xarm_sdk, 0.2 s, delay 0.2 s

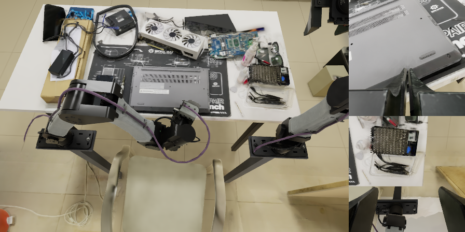R 276 -443 314, 47 -1 -88, 2 -100 2, 87. L 134 -57 39, 92 -35 -16, -38 -92 -14, 2. Camera -240 -13 773, 42 1 -91, 4 -100 1
right.set_servo_cartesian([276.0, -443.3, 314.0, 178.6, -27.9, 1.7])
right.set_gripper_position(850)
left.set_servo_cartesian([133.6, -56.7, 38.8, -139.2, -77.7, -62.4])
left.set_gripper_position(24)

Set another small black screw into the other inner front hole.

right.set_servo_cartesian([275.9, -443.3, 314.0, 178.6, -27.9, 1.8])
left.set_servo_cartesian([134.6, -55.9, 49.0, -144.1, -79.4, -57.0])
left.set_gripper_position(1)
